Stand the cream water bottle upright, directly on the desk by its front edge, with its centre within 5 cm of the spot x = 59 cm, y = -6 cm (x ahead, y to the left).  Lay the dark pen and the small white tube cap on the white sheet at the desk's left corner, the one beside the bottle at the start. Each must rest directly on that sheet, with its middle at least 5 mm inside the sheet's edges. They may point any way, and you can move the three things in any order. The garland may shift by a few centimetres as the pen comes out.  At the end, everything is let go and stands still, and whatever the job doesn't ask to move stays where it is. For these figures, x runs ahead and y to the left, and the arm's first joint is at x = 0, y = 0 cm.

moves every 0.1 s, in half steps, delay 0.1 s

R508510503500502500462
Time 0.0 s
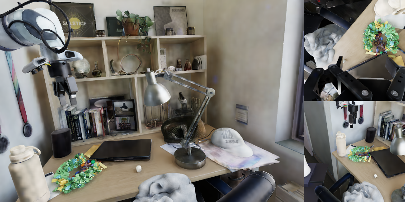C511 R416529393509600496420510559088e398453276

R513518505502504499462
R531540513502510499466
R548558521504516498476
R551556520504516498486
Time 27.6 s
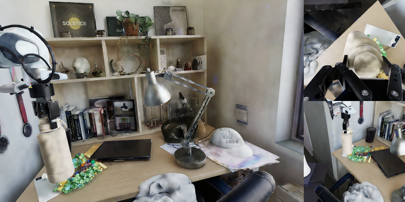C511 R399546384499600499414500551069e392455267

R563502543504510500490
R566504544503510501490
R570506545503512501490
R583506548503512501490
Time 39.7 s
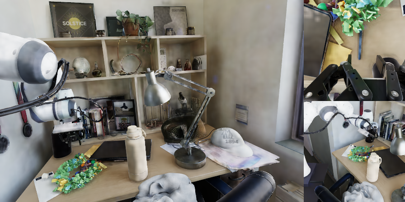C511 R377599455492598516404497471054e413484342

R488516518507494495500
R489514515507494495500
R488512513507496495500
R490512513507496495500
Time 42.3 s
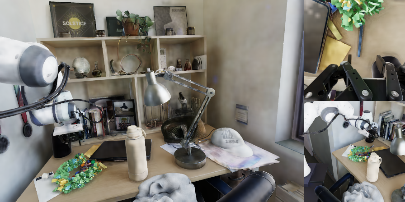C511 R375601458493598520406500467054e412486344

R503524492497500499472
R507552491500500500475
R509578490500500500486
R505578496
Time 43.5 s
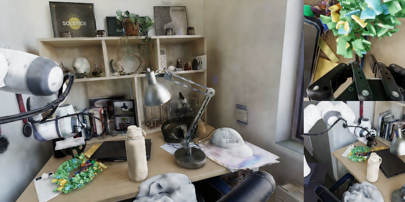C511 R377619453493598518406500467026e412493348

R496524521
R496522521
R496518521
R495516519
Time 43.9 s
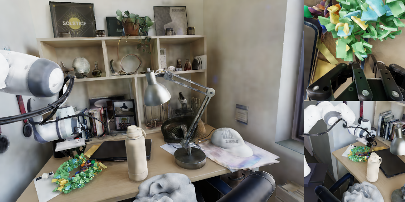C511 R377621453493598518406500467026e412494349

R493514520503500501474
R493514520503500501474
R495512519503500501477
R495514519503500501487
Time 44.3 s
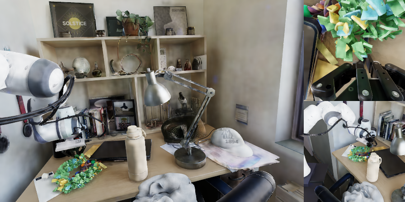C511 R377622453494598518406500467010e411494349

R496514517501500502493
R496514512501500502493
R498514505501500502493
R499514498
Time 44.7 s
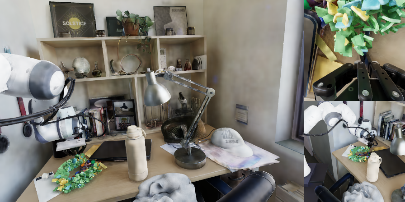C511 R376622456493598520406500467008e411496350

R500512494
R500514494
R500514494
R495508504
R491502515
R483486533
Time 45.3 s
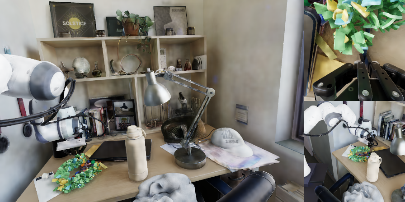C511 R376622457493598521406500467008e411497350

R478472546
R482430535
R486392523
R490370491494500500493
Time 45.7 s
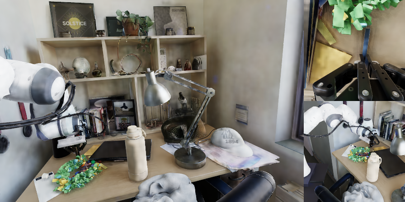C511 R374618464493597522406501467008e410498351

R493360462492500501493
R495384441492498501493
R499410429492498501493
R502446432490498502493
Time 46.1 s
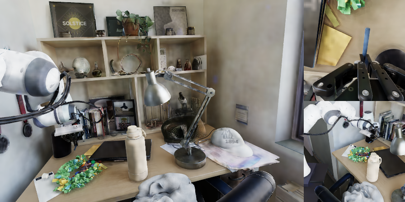C511 R372602466494597524405502468008e409492348

R505468439491498504493
R505480448491498504493
R504482457491498504493
R501480461493498503493
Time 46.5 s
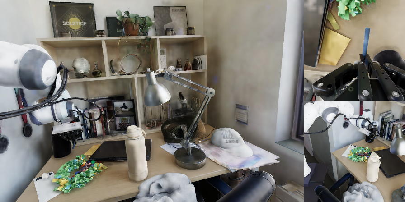C511 R372600462495597523405502468008e409488345

R498476464493498503493
R500478468494498502493
R503484475
R504492483
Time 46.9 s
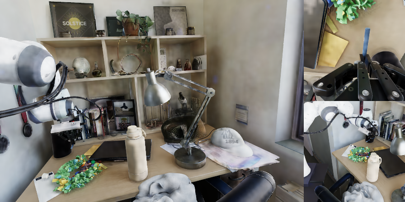C511 R372597459493598521405500468008e410486343

R503500492
R500504500
R498506505
R498504505
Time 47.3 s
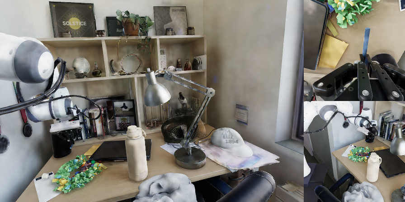C511 R372597457493598519406500467008e411484342

R499502507
R499502507
R499502507
R499502507
R499502507
R499502507
R499502507
R499502507
R499502507
R498502505
R497502503
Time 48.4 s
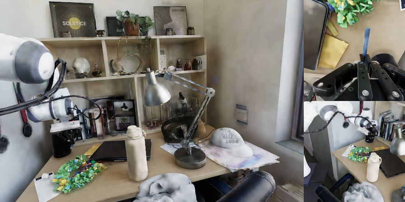C511 R372597457493598519406500467008e411484342

hold
hold
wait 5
R500498489500498500493
R499498477500494500493
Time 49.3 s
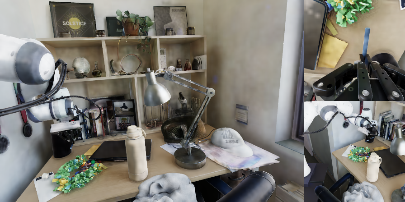C511 R372597458493598519406499467008e411485342

R498498447500488500493
R498496416500484500493
R502492410500486500493
R509488397499484498493
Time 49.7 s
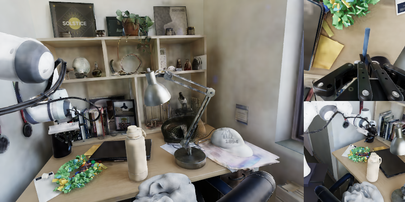C511 R370598453491598519408499462008e411483341

R512484387499482498493
R511484379499480498493
R510484372502480499493
R511484370502480499493
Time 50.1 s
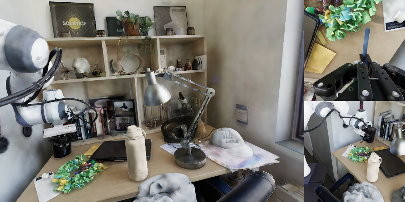C511 R369598443489598518411499454008e413477336

R512486367501482497493
R515486368501482497493
R515486368500480496493
R518486369500480496493
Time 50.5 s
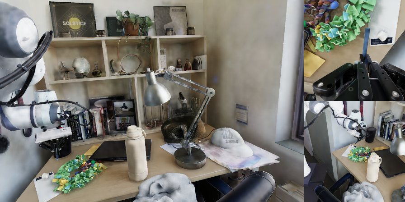C511 R367597426486598516418498444008e413469326

R518490371502480495493
R521492372502480495493
R522496374504480494493
R524520386504484494493
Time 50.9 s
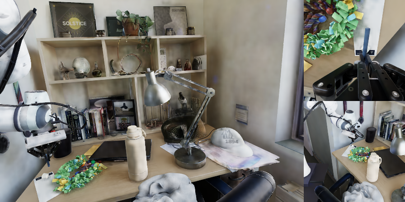C511 R365596411483598514425496434008e413463318

R529542397503486492493
R528558411503490492493
R523572436502494495493
R523576460504496494493
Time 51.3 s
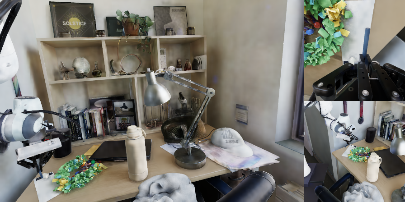C511 R365601398483598513430497429008e411461313

R516574476
R507568484
R504548488
R501538493
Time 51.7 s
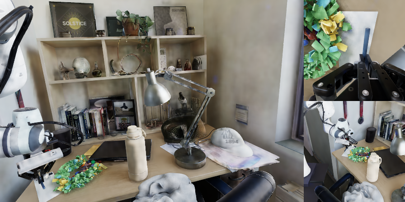C511 R367611395484598514432500427008e411464319

R503530497
R504526498
R502524499
R502522499
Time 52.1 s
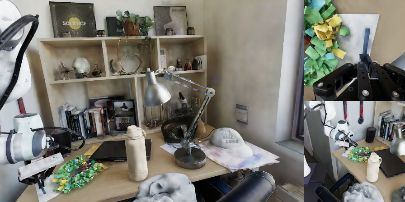C511 R367616394484598514432499427008e410467323

R502518499
R504518498
R504518498
R504514498
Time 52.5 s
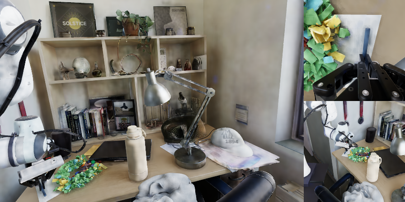C511 R367619394485598514432499427008e409468325

R501510497
R501506497
R503502497
R503502497
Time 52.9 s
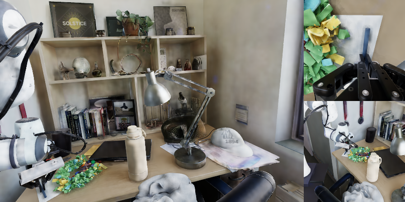C511 R367621394484598514432499427008e409469327

R504502498
R503502497
R502502495500502500516
R500500496500502500516
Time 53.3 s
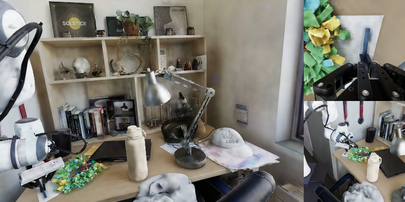C511 R368621394485598514431500428008e409469327

R500500496500500500515
R500500496500500500505
R502500495
R503500497
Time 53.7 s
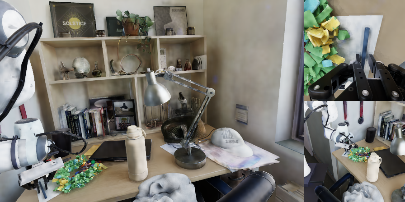C511 R367621394485598514431500428023e409469327

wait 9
R502486499
R502472499
R502436499
R505404496
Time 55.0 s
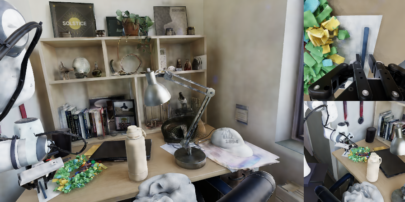C511 R367620394484598515430500428023e409468325

R516380487497500497540
R522402480496498495540
R530406473497498493540
R528430467495496493540
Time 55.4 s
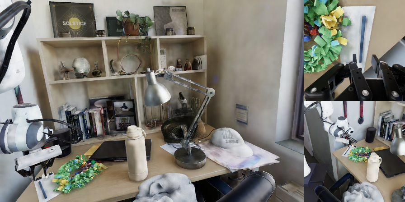C511 R367604395482597516430499429040e412462314

R529432471497496493540
R528442469497496493533
R532428463497496493524
R529432464498496490514
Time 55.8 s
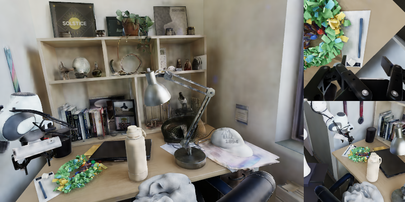C511 R370595392481597515429497429078e404456300

R522432474501494491505
R507448484503494492500e416504416
R498466490500496496500
R492484490
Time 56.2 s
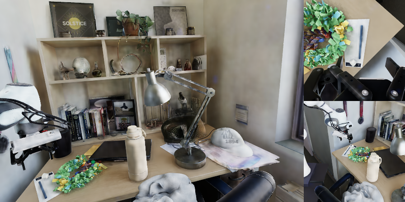C511 R374588390485598515430500429088e387455287

R488492492
R486496493498498505500
R484496493498498505500
R485494495498498505500
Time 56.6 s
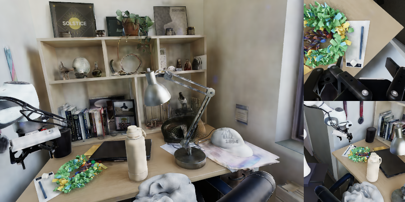C511 R375586389487598515430501429088e385456284

R490494498
R494494500
R495494504
R497496503
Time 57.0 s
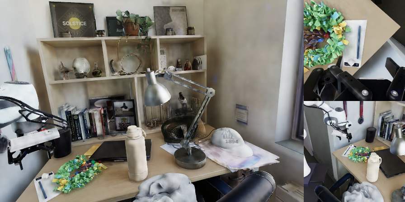C511 R373586388485598514430500428088e385456283

R497498503
hold
hold
hold
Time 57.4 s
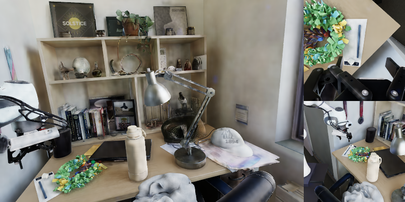C511 R373586388485598514431500428088e384456283

hold
hold
hold
hold
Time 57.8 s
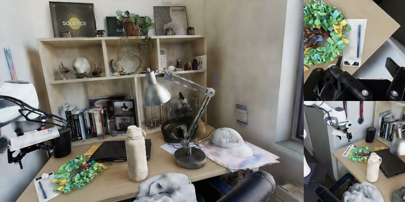C511 R373586388485598514431500428088e384456283

hold
hold
hold
hold
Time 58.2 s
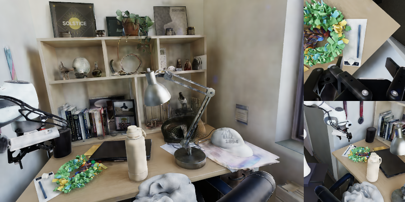C511 R373586388485598514431500428088e384456283

hold
hold
hold
hold
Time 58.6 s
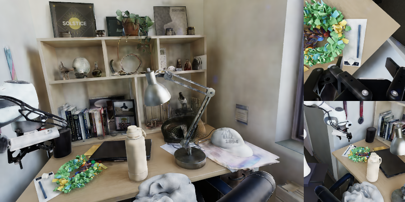C511 R373586388485598514431500428088e384456283

done
